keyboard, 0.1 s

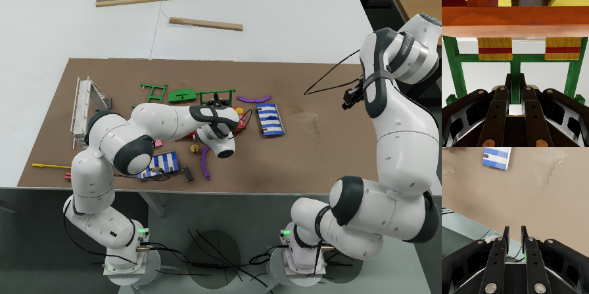R 474 777 575, -20 98 -6, 91 21 37, 19. L -6 1019 793, -12 19 97, -99 -1 -12, 12. Camera 1126, 2 89 46, 100 -2 0

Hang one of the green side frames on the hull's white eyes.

R> x1 L> a3 s1 x12
